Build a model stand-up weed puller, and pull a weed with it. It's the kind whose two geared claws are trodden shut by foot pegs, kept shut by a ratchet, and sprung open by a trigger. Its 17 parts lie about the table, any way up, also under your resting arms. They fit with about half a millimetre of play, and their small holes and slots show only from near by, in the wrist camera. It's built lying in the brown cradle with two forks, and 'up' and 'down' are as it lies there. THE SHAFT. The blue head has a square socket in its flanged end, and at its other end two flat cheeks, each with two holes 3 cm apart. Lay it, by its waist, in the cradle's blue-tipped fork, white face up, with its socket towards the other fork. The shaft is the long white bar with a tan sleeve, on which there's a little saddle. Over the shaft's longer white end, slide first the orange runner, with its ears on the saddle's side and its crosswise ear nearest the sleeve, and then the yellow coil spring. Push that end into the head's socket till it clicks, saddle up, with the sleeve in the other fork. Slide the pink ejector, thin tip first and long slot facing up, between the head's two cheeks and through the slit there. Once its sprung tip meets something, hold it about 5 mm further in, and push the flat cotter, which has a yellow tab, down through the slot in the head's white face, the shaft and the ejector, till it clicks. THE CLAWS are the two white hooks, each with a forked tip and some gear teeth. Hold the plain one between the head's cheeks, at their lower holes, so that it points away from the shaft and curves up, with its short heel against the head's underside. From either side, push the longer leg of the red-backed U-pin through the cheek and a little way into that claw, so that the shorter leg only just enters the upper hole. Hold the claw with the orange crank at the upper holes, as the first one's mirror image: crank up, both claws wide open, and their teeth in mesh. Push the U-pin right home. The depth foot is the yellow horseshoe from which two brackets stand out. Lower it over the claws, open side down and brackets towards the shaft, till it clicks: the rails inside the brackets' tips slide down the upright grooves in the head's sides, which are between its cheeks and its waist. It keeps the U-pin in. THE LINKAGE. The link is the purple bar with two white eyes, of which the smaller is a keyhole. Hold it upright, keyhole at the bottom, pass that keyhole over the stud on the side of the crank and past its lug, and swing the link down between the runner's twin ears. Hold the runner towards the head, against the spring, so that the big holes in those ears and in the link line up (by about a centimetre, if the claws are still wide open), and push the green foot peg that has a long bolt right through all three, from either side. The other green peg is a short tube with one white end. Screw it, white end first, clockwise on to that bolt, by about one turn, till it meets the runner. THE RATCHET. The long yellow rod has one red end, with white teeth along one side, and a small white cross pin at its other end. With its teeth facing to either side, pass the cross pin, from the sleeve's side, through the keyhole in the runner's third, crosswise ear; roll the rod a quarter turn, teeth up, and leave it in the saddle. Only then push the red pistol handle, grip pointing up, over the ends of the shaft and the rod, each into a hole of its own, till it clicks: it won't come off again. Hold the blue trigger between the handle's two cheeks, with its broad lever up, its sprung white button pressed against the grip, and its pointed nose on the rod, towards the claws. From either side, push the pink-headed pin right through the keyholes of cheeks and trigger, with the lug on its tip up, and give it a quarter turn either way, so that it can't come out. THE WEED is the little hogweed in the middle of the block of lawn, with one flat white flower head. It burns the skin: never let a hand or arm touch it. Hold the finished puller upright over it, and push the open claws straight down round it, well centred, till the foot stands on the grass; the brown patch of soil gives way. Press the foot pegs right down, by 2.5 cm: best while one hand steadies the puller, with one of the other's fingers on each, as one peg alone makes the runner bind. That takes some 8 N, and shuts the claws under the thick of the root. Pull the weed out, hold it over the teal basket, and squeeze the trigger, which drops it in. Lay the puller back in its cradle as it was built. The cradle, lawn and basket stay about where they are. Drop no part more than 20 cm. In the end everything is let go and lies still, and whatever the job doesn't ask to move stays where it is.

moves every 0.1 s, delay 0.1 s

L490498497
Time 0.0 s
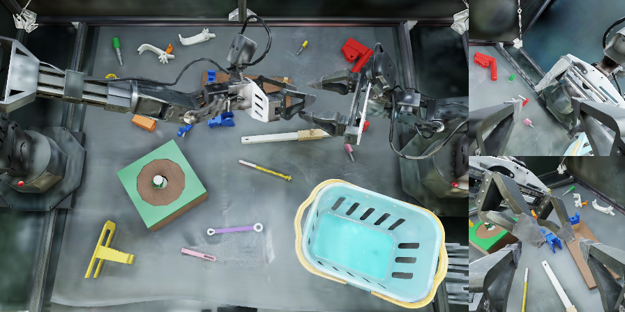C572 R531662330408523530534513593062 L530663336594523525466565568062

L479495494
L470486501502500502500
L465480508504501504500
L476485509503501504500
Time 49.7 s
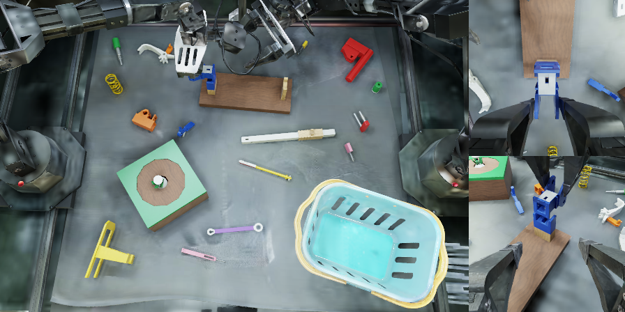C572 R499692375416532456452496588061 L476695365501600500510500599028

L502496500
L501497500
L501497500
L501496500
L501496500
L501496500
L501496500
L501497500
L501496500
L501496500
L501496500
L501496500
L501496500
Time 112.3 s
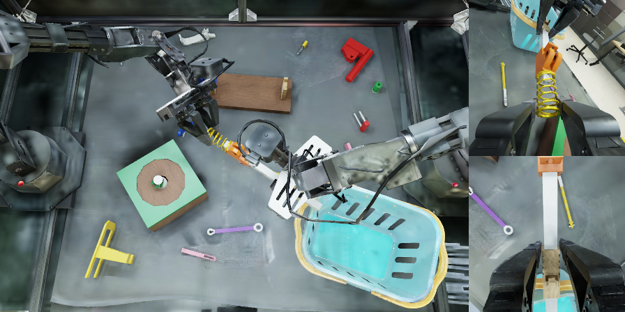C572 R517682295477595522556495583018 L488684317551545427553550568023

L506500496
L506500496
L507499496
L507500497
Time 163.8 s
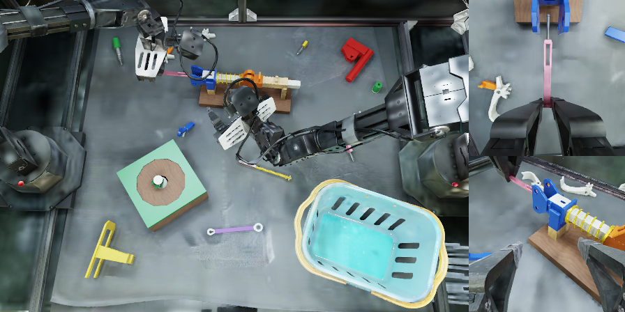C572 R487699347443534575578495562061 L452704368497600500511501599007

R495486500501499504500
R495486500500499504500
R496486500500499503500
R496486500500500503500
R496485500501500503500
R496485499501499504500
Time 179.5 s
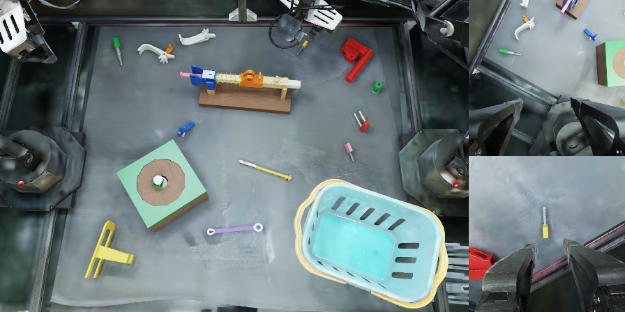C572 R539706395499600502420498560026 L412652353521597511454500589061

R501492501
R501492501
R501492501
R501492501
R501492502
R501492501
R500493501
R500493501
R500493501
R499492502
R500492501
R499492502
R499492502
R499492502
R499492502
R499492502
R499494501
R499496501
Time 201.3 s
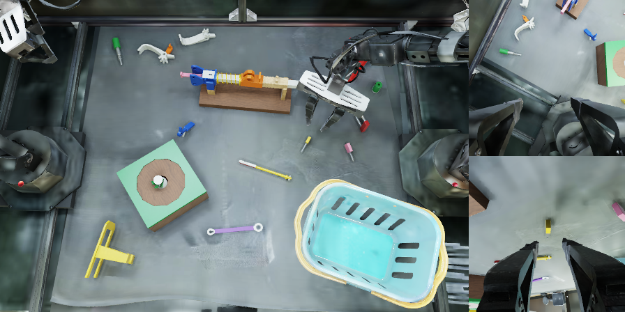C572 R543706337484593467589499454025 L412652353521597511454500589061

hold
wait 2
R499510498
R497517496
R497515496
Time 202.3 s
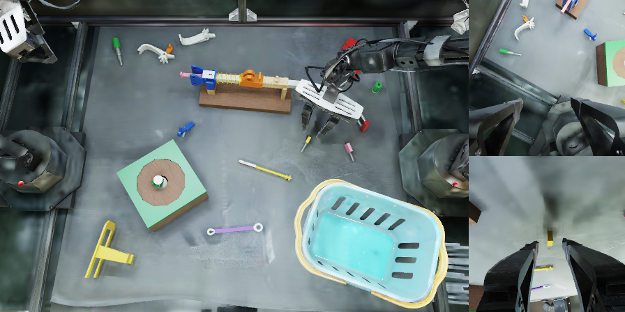C572 R542713336485593467589498454025 L412652353521597511454500589061

R499508496
R498508496
R498507496
R499508496
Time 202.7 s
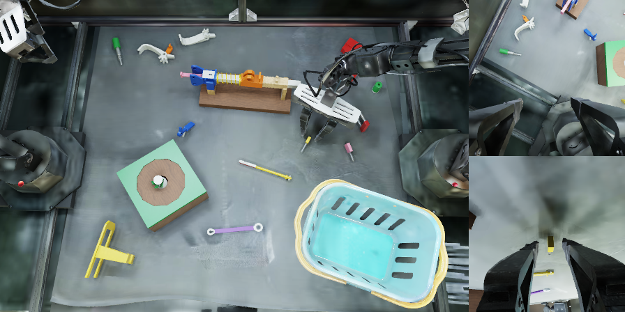C572 R542715335485593467589498454025 L412652353521597511454500589061

R499508496
R499506498
R500502498
R500502498
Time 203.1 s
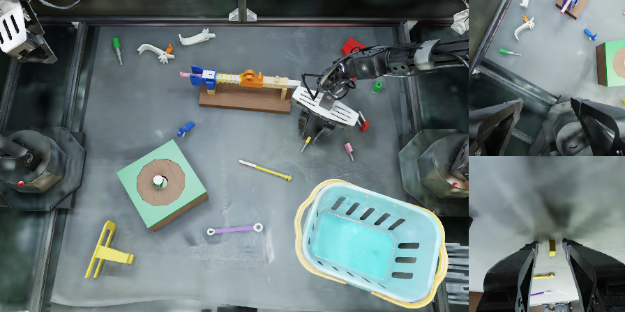C572 R541717334484593467588498453025 L412652353521597511454500589061

R501503499
R501502499
R501502499
R501503498
R501503499
R501502499
R501502499
R501501500
R501501500500500500475
R501501499500499499475
R501501499500499500488
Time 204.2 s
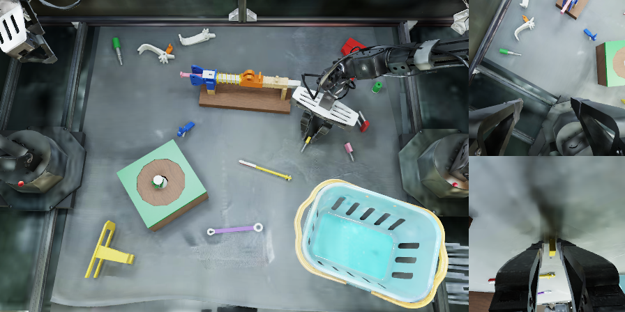C572 R541717334484593467588498453009 L412652353521597511454500589061

R501501500500499500495
R501501500500500500495
R500501499500500500495
R501501500
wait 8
R501488500 L513508503496500496460
R501474500 L525515507493500492460
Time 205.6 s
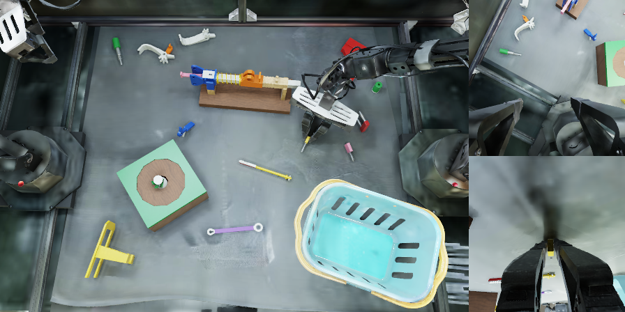C572 R541717334484593467588498453006 L412652353522597510455501589054

R500474500 L522514506493500493460
R496466503 L522514506493498493472
R494459504 L525516506492498492486
R494452504 L530519507491497490500
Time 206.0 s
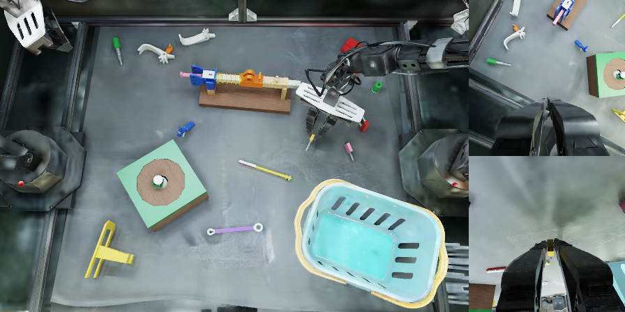C572 R542709333486593466588496453006 L420657355530595503455512588000

R495466504 L520513504493498493500
R495465503 L519512503493497493500
R495460503 L521514504492496492500
R494452504501499503495 L525516505491495491500
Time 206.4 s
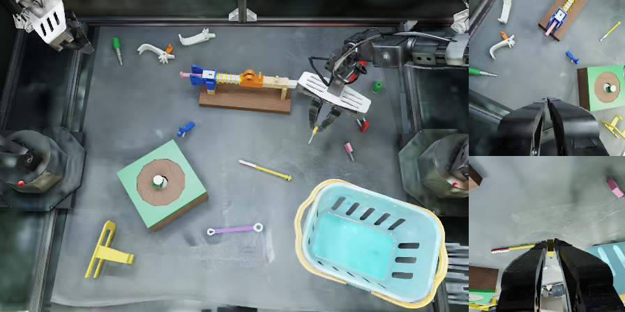C572 R542698333486593466588496453006 L428662357538592495454524586000

R495463503501499503495 L518512504493496493500
R489465503502495507495 L520514504491494492500
R483463503502491511495 L526519506489491490500
R485469503502492509495 L521515505492493492500
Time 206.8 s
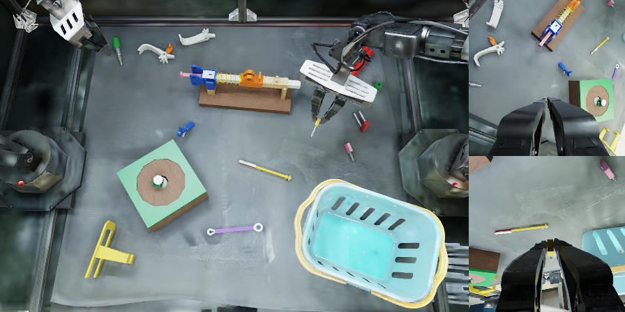C572 R541687333484592465590499457006 L436667360547587488452537579000

R482478502502490511495 L522516506491492492500
R478484501503487515495 L525519507488490491500
R473487501503486518495 L527523509486487491500
R472489502503486518495 L526524510486485491500
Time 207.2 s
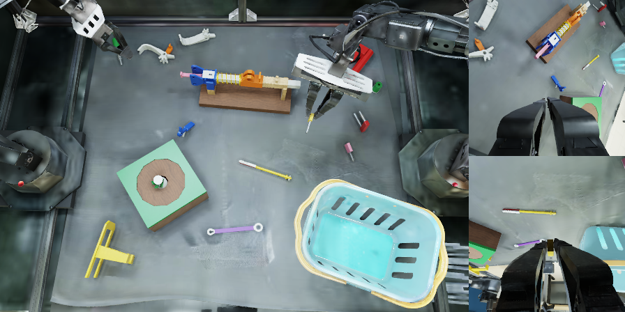C572 R535682333477591464595512471006 L444674363557580483448551568000

R472490503504486518495 L523525510487484492500
R472491503505486518495 L520526510486484493500
R472490505506487518495 L517526510486483495500
R472490505506488518495 L515526511487482496500
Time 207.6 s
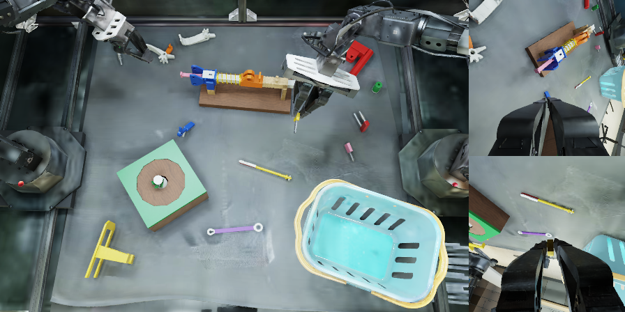C572 R527680333466587463594532490006 L451685367566572481442566548000

R471489505507488518495 L512528510487482497500
R471489505508488518495 L510529509487482498500
R471488507509488519495 L507530508488483499500
R472489507509488518495 L506530508489483500500
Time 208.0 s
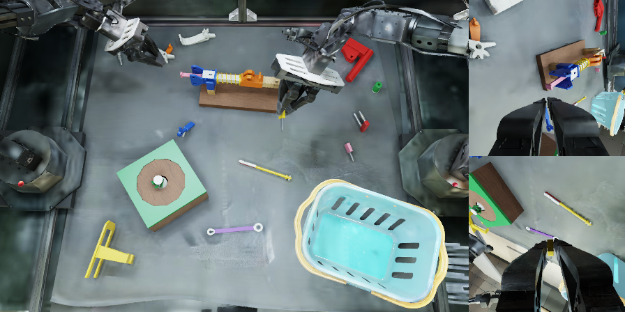C572 R519679334456582463586550508006 L455696371572568486435573523000

R472488508510489518495 L509526504492488500500
R472487509511490519495 L513521499495494499500
R472487510512490519495 L510511496
R472487510512490518495 L506502495
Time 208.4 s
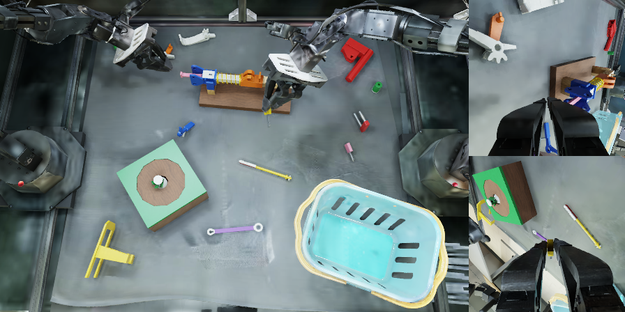C572 R511678336445576466572564527006 L457706374573567490433574506000

R472487511513491517495 L503498495
R473488513514492517495 L502498496
R474487513515492517495 L501498495
R474487514515493517495 L501497495
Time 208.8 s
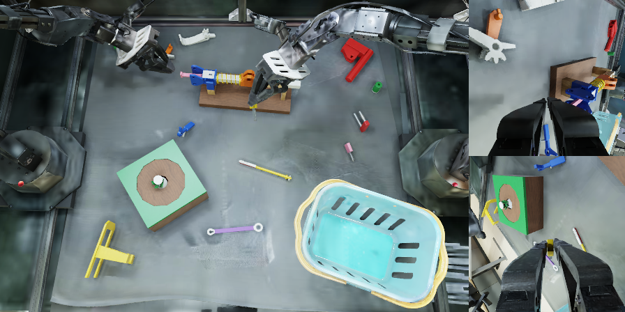C572 R504677339436571470555570546006 L458707374573567490433574505000

R474487515516493516495 L502497495
R475487516516494516495 L502497495
R476488517517494515495 L502497495
R477488518518495515495 L501497495
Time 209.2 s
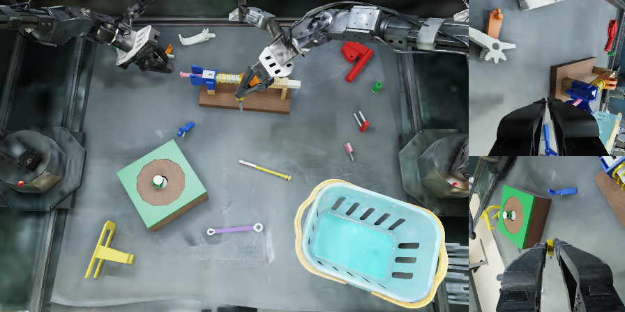C572 R497676343427564476538567564006 L458707374573567490433574505000

R478488519519496514495 L501497495
R478488519519496513495 L501497495
R479489520519496512495 L501497495
R480489520520497511495 L502497495
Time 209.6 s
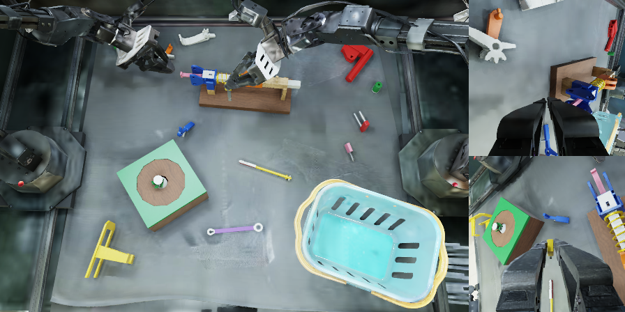C572 R491676348420558485525554581006 L458707374573567490433574505000

R481489522520497510495 L501497496
R482490523521498509495 L501498495
R483491522521498508495 L502497495
R484492522521498507495 L501497495
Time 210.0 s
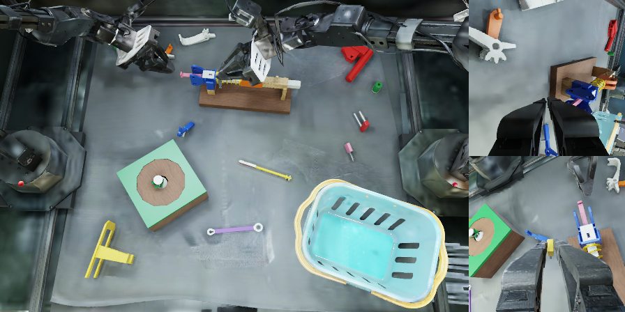C572 R487677355416554496517533593006 L458707374573567490433574505000

R485492523521498506495 L501497495
R486493523521499505496 L502497496
R489490516514500504496 L501497495
R491494512510500503495 L501497495
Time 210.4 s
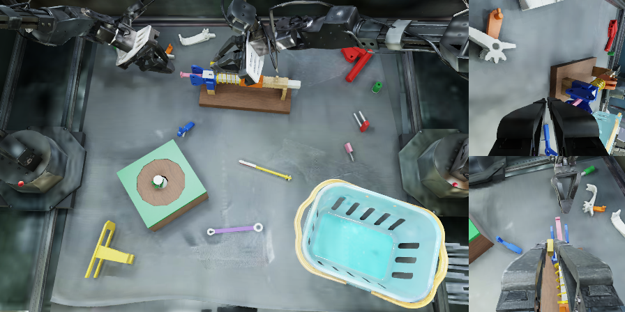C572 R484679361414551507513509599006 L458707374573567490433574505000

R492495510509499503496 L502497495
R493497510508500503496 L502497496
R493495509506500503496 L501497495
R494494505504500503495 L501497495
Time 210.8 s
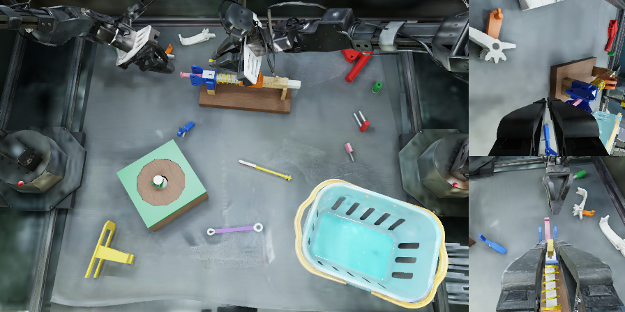C572 R483683364414550512512498599006 L458707374573567490433574505000

R494494503502500503496 L501497495
R495495502500500503496 L502496495
R495497501 L502496495
R496496501 L502497496
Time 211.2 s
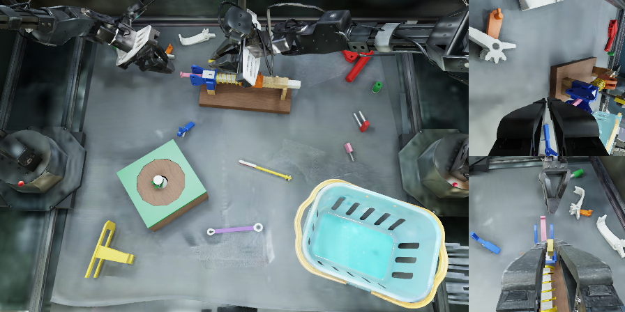C572 R482685365414550513512496599006 L458707374573567490433574505000

R496493501501500503496 L501497495
R496491500 L502497496
R497490500 L501497495
R498491499 L502496496
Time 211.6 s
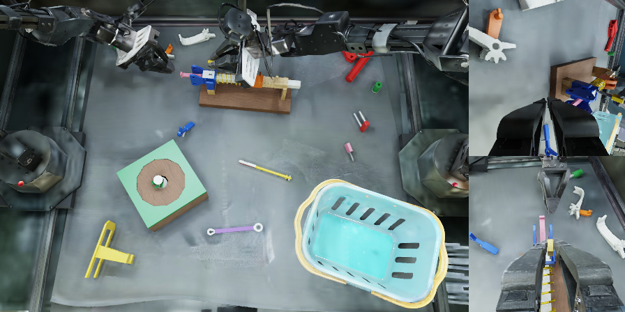C572 R482686365414549513513495599006 L458707374573567490433574505000

R497491499 L502497496
R497491499 L501497495
R497491499 L501497495
R497491499 L502496496
R498491499 L502496495
R498491499 L501497495
R498492499 L502497496
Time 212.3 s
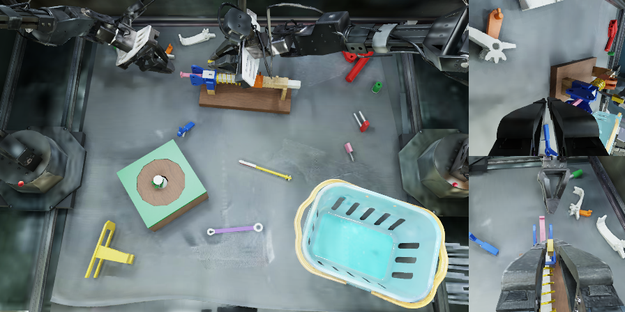C572 R482686365414549513513495599006 L458707374573567490433574505000

R498492500 L501497495
R498492498 L501497495
R498492499 L501497495
R498492499 L502496496
R498492500 L502496496
R498492500 L501497495
R498492500 L502496496
R498492500 L502497496
R498492500 L501497495
R498492499 L501497495
R498493501 L502496496
R499493500 L502496496
R499493500 L502497496
R499493502 L501497495
R499495501 L501497495
R499495501 L502496496
R499495501 L502496496
R499495500 L502496496
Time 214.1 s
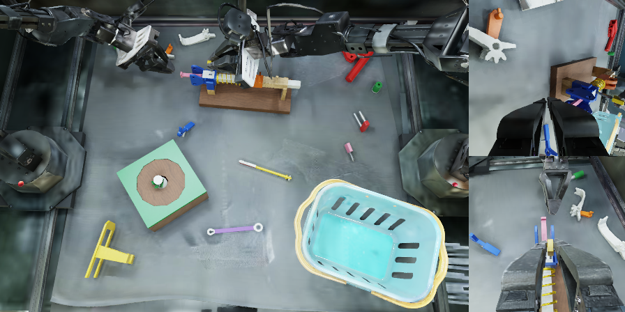C572 R482685365414549513512496599006 L458707374573567490433574505000

R499495501 L501497495
R500496501 L501497495
R499495500 L501497496
R499495501 L501496497
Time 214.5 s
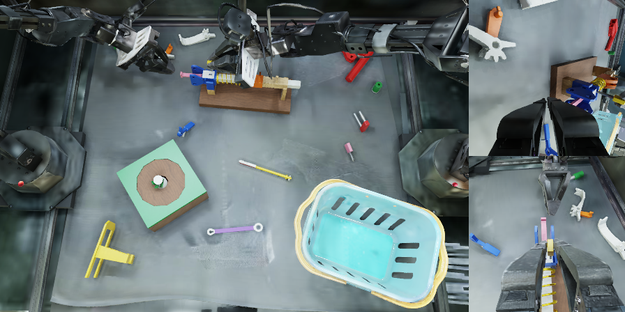C572 R482685365413548513512496599006 L458707374573567489433574506000

R499495501 L501497497
R499495501 L501496497
R500496500 L501497497
R500496500 L501497497
R499495501 L501497497
R499496501 L501496497
R500496500 L501496497
R500496500 L502496497
R499495501 L501496498
R499495501 L501496498
R500496500 L501496498
R500496500 L501496498
R499495501 L501496498
R500495501 L501496498
R499495501 L501496498
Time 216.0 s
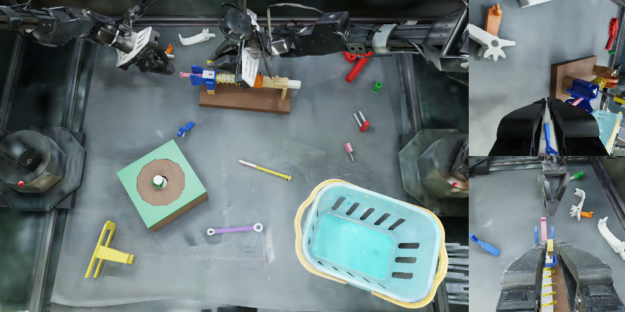C572 R482685365413548513512496599006 L458707373573567489433574506000

R500495501 L501498499
R500496500
R499495501
R499495501
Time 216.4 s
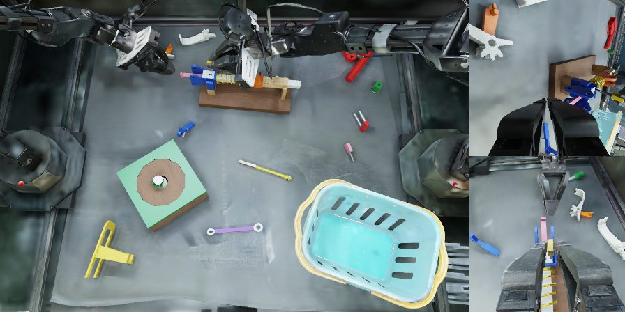C572 R482685365413548513512495599006 L458706373573567489433574507000

R499494501
R499494501
R499494501
R499494501
R499494501
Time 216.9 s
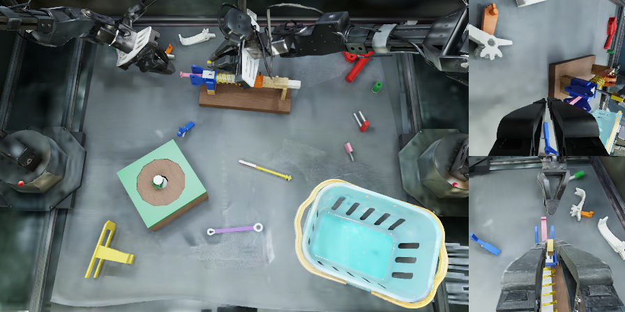C572 R482685365414549513512495599006 L458706373574567489433574507000

R499494501
R499494502
R499493501
R499494501
R499493501
R499494501
R499493501
R499494502
R499494501
R499494501
R499494501
R499494501
R499494501
R499495501
R499495501
R499496501
R500497502
